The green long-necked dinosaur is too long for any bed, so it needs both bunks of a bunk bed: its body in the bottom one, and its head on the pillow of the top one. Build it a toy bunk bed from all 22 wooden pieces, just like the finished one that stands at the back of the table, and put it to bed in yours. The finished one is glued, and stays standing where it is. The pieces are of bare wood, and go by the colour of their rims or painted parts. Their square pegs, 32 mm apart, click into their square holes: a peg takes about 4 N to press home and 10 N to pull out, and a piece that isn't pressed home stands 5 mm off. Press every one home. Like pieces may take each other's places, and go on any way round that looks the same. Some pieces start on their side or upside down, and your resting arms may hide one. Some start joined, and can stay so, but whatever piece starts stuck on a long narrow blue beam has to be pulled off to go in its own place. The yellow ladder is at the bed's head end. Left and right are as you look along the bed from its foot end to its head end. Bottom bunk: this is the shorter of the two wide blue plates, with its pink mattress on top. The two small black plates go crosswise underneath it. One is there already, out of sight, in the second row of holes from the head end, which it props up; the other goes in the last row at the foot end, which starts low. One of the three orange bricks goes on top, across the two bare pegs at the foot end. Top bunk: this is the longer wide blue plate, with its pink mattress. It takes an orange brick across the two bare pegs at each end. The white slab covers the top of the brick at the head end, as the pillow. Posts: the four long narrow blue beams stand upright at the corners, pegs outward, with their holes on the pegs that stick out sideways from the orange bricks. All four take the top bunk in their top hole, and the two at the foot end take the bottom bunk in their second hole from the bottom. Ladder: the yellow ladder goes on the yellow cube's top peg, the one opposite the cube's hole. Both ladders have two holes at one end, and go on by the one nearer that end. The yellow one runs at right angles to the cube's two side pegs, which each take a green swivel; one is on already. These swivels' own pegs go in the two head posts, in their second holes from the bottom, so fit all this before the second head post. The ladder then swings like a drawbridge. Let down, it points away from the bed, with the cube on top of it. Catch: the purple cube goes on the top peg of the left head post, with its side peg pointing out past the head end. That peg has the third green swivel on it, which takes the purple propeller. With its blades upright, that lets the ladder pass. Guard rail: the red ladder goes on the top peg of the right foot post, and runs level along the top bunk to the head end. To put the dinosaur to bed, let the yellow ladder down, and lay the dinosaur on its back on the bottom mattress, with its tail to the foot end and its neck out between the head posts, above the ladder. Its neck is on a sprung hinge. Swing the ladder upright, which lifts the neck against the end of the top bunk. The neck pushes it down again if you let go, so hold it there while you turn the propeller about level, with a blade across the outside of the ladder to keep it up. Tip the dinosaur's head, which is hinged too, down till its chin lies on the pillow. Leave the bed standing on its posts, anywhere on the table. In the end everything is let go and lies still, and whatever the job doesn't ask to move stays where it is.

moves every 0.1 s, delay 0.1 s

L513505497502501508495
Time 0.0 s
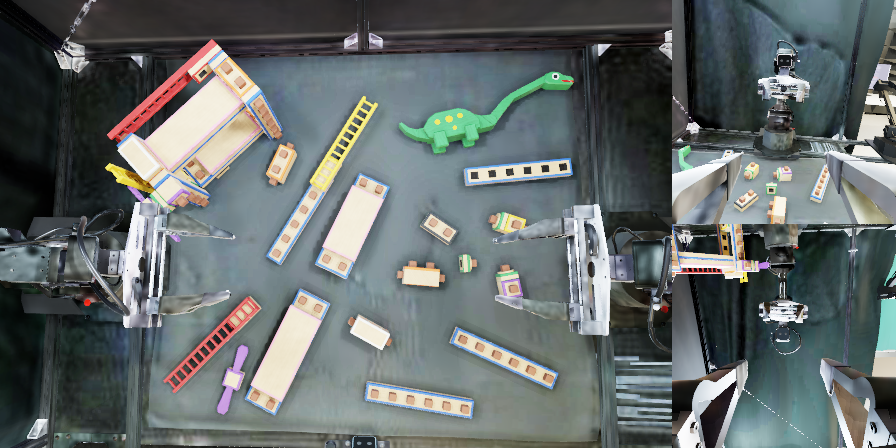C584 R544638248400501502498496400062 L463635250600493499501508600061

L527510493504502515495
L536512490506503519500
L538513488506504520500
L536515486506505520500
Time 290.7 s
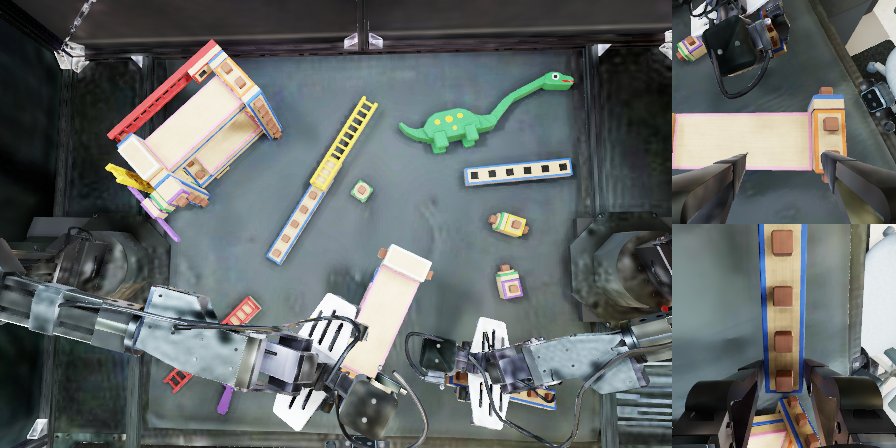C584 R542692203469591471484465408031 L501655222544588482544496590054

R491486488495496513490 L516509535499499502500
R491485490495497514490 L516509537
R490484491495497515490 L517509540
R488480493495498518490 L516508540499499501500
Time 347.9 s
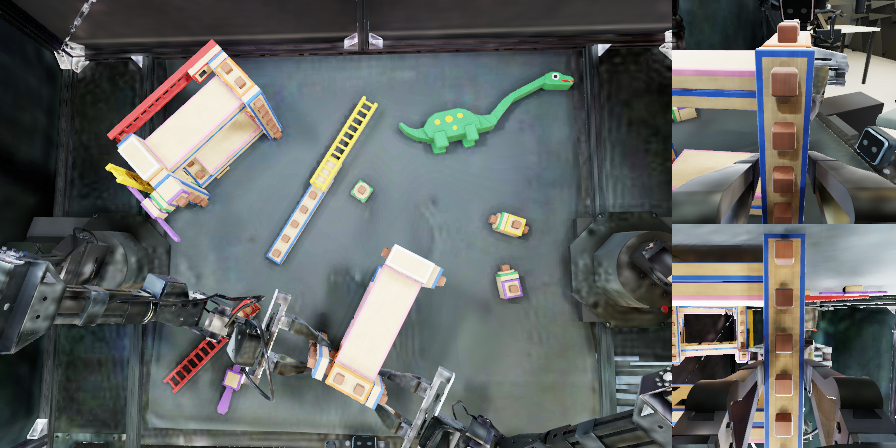C584 R505687204413520546453500412031 L488687214592514463538498593029

L503501500497501495490
L503501499497500495490
L504501499497500496490
L503500500499500497490
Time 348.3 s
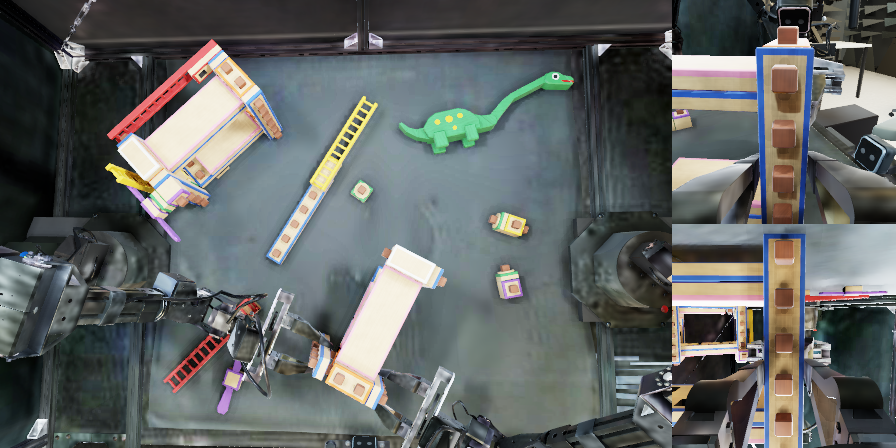C584 R505687204413520546453500412031 L489687213592507462538499592029

L502501501501500498490
L503501502502500498490
L503501501503500498490
L502500502504500498490
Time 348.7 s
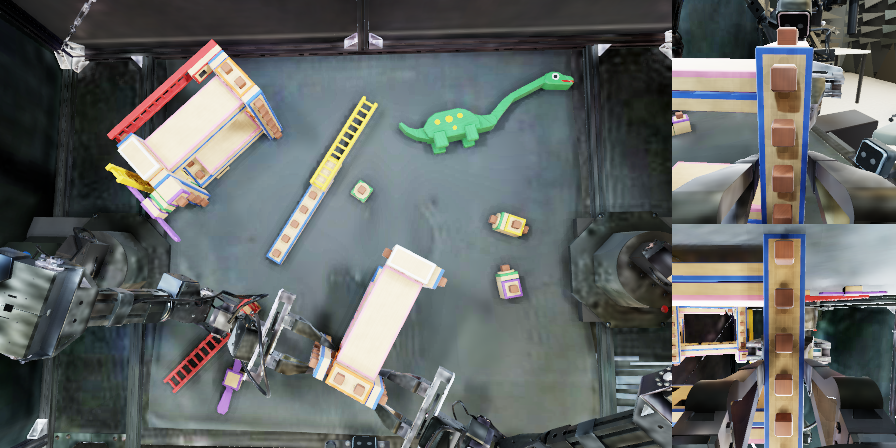C584 R505687204413520546453500412031 L489686213592505462539498592028

L502500503504500498490
L502501502502501498490
L502501500501503498490
L502501499500505498490
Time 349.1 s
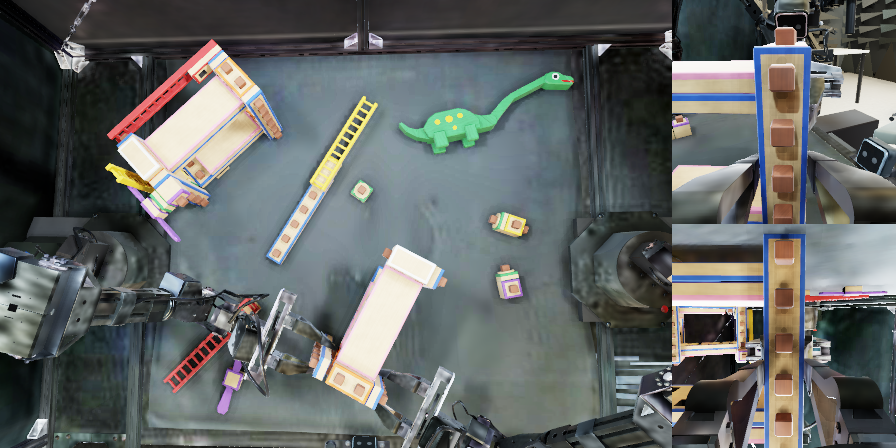C584 R505687204413520546453500412031 L489686213592504461540496592028

L501500497499506499490
L501501497498504499490
L501501497497502499490
L501501498
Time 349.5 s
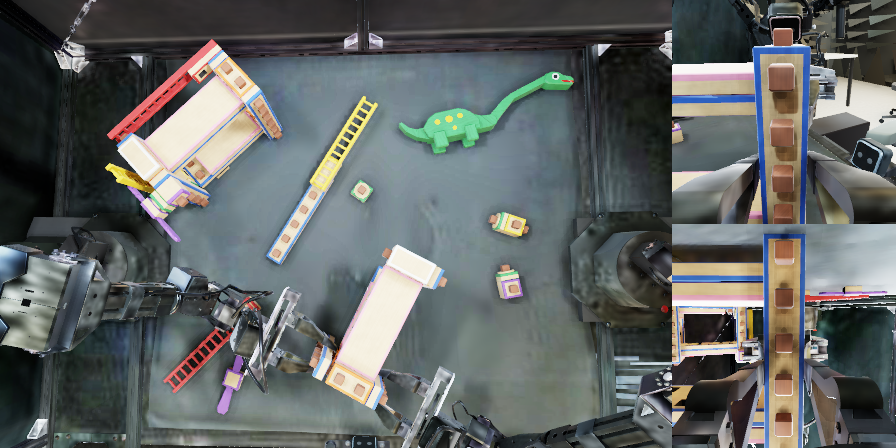C584 R505687204413520546453500412031 L490686213590501456544497590028

L501501498
L501501498
L501500497
L501501497
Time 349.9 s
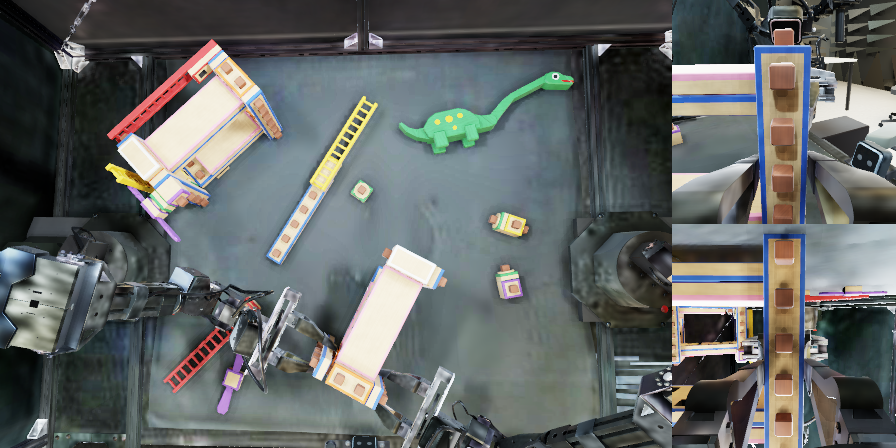C584 R505687204413520546453500412031 L490686213590500456544497590028

L501501498
L501501498
L501501498
L501501497
R495501515500504500490 L505499495498500499490
R489501529500508500490 L508497491498500496490
R489501530500508500490 L508497491498501496490
R487500536501509501490 L506496492499500497490
R484499542501511501490 L506494492499498498490
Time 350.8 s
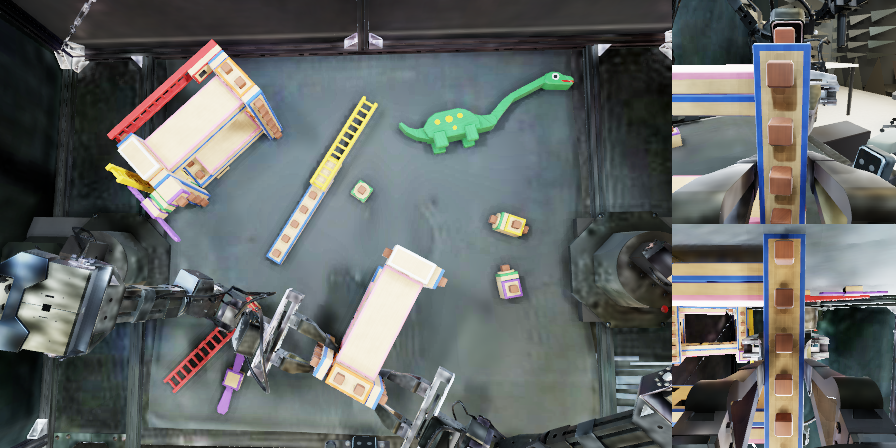C584 R505687204414520546453500412031 L491687212590497457543498590026

R485500542501511501490 L505495491500500499490
R485499541500510500490 L505495491500503499490
R485499541500510500490 L504494491500506498490
R485499540500510500490 L504494491499507497490
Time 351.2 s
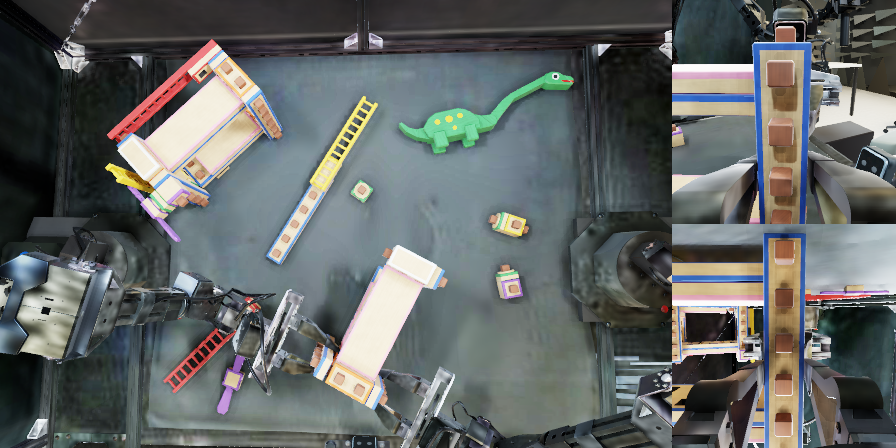C584 R505687204414519547453500412031 L491687212590498457543498590026

R485499541500510501490 L504494492499504497490
R485499541500510500490 L504494493499500497490
R485499541500510500490 L504494493
R485499541500510501490 L504494493500498498490
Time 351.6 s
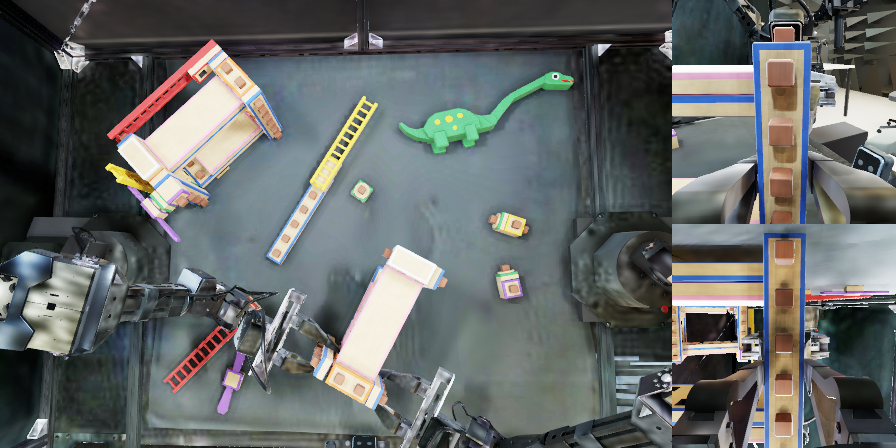C584 R505687204414520547453500412031 L491687212590497456544498590026

R485499541500510501490 L503494493500500499490
R485499541500510500490 L503494493
R489500531500507500490 L502496494
R492501522500505500490 L501497496
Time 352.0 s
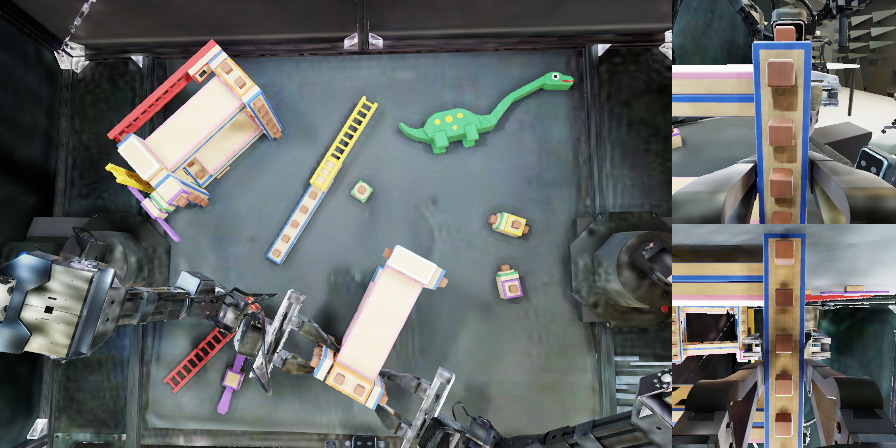C584 R505687204414520547453500412031 L492687212590497458542498591026

R495502517500504500490 L500498497500502500490
R494502516500504499490 L500499496
R496502512500503499490 L500498498
R498503508500502499490 L500498498
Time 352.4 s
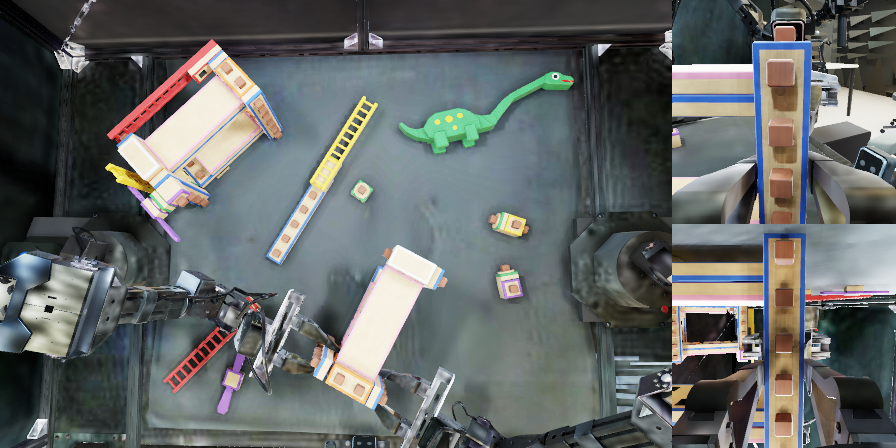C584 R505687204414520547453500412031 L492687212590497457543498590026

R499503505500501499490 L499500499500500500490
R500503502
R501504500500500499490 L499500499
R502504497500499499490 L498501499
R502504495 L498501500
R503504493499498499490 L498502500
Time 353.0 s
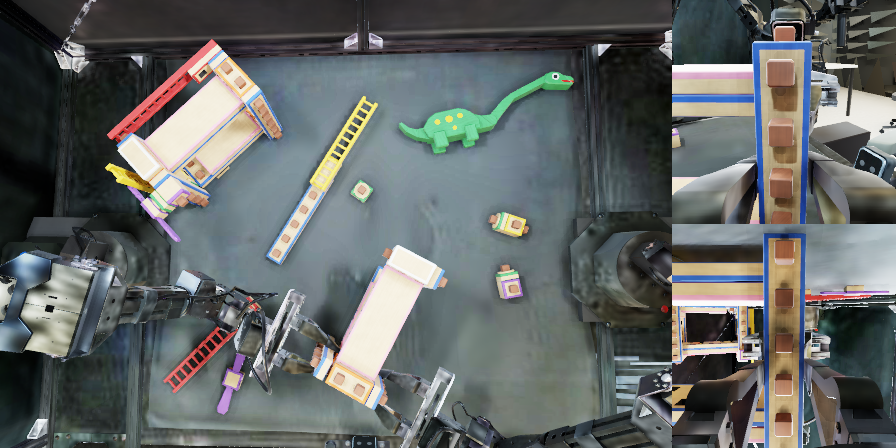C584 R505687204414520547453500412031 L492687212590497457543498590026

R503504494 L498502500
R503504494 L498502500
R503504494 L498501500
R503504494 L498502500
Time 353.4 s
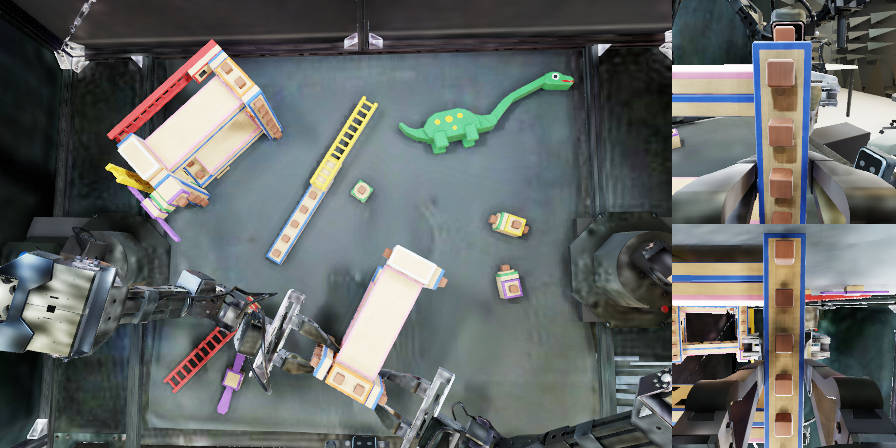C584 R505687204414520547453500412031 L492687212590497457543498590026

R503504494 L498502500
R503504494 L498502500
R503504494 L498501500
R503505494
R503505494 L499501501501500501490
R503505494 L498502502
R503505494 L498501502
R503505494 L499501501
R503505494 L499501502
R503505494 L499501502
R503505494 L499501502
R503505494 L499501501
R503505494 L499501501
R503504494 L499501501
R503504494 L499501501
R503505494 L499501501
R502503498500499499490 L500501500499499499490
R500502501500500500490 L501500499498499498490
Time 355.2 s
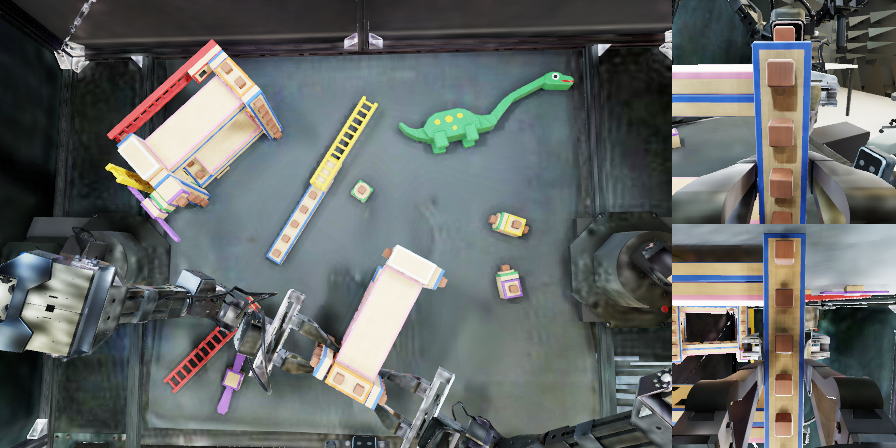C584 R505687204414520547453500412031 L492687212590497457543498590026

R498501504500502500490 L502500498498500497490
R497500507 L503500497497500496490
R497500506 L503500496496500498490
R498500506 L502500495496500500490
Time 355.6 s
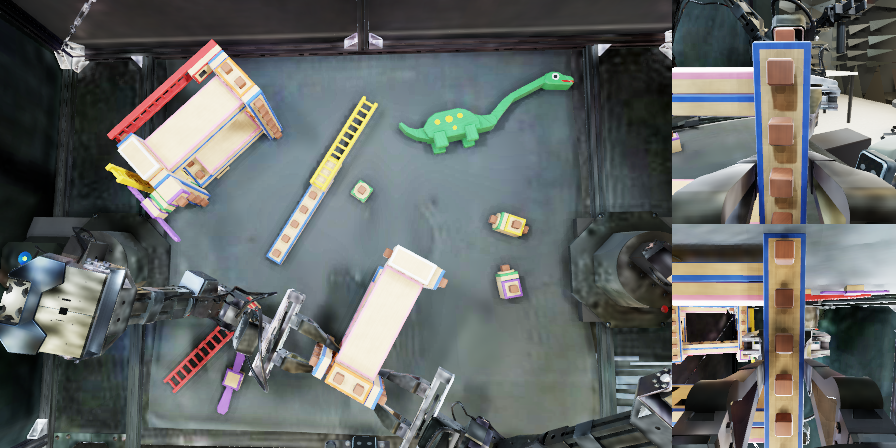C584 R505687204414519547452500412031 L491687212590492457543498590026

R498500506 L501500495496500502490
R498500506 L501500494495501503490
R498500506 L502501496498501501490
R498500506 L503500498501501499490
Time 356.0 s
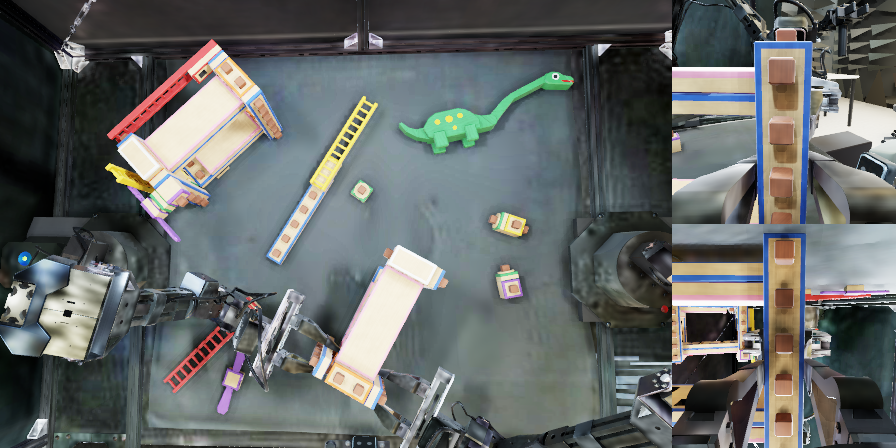C584 R505687204414519547452500412031 L492687212590492458542499591026

R498500506 L503501499504501498490
R498500506 L504500501506500497490
R498500506 L504499501505500497490
R498500506 L504499501503500498490
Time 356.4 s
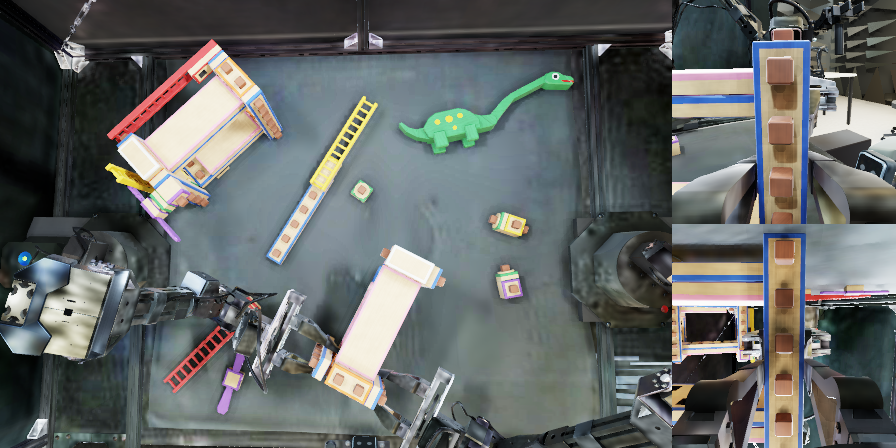C584 R505687204414519547453501412031 L491687212590492457543496590026

R498500506 L504499500
R498500506 L504499501
R498500506 L504499499499499500490
R498500506 L503499498497499501490
R498500506 L502499497495499503490
